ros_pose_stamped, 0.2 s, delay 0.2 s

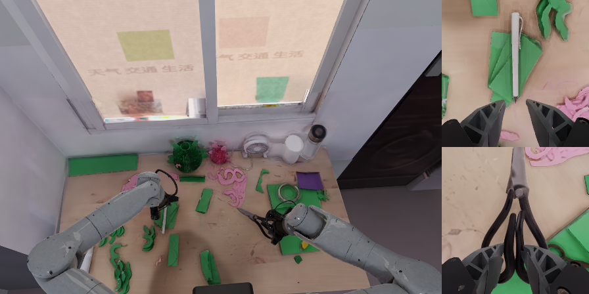R 320 -211 64, 20 28 -94, 82 -58 0, 25. L 444 211 81, 17 -1 -98, 7 100 0, 25. Camera 20 5 1246, 50 -3 -87, -6 -100 0
right_pose: {position: {x: 0.3198, y: -0.2115, z: 0.0638}, orientation: {x: -0.874, y: -0.453, z: -0.155, w: 0.079}}
right_gripper: {position: 0.0247}
left_pose: {position: {x: 0.4443, y: 0.2109, z: 0.0806}, orientation: {x: 0.035, y: 0.996, z: -0.004, w: 0.088}}
left_gripper: {position: 0.0247}

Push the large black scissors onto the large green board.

right_pose: {position: {x: 0.3377, y: -0.2544, z: 0.0634}, orientation: {x: -0.802, y: -0.570, z: -0.143, w: 0.101}}
right_gripper: {position: 0.0000}
left_pose: {position: {x: 0.4444, y: 0.2110, z: 0.0806}, orientation: {x: 0.034, y: 0.996, z: -0.004, w: 0.088}}
left_gripper: {position: 0.0253}
